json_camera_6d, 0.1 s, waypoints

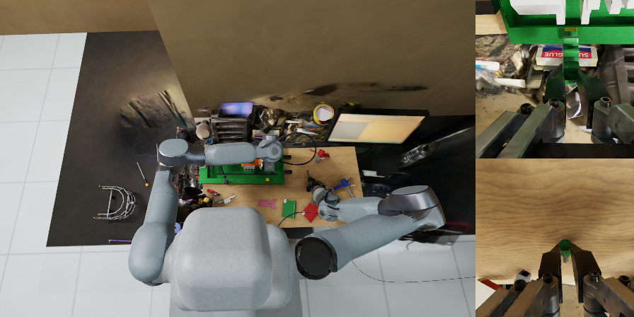R 372 103 1317, -4 -37 93, -100 9 -1, 10. L 150 -62 1251, 10 -11 99, -100 -1 10, 12. Camera 1460, -1 -29 -96
{"right": {"position": [0.372, 0.103, 1.317], "rotation": [0.076, 0.925, 0.373, -0.996, 0.086, -0.011], "gripper": 0.010}, "left": {"position": [0.150, -0.062, 1.251], "rotation": [0.004, 0.994, 0.106, -0.995, -0.007, 0.095], "gripper": 0.012}}

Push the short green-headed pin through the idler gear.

{"right": {"position": [0.363, 0.086, 1.282], "rotation": [0.152, 0.915, 0.374, -0.983, 0.180, -0.042], "gripper": 0.000}, "left": {"position": [0.150, -0.062, 1.251], "rotation": [0.019, 0.995, 0.098, -0.995, 0.009, 0.100], "gripper": 0.000}}
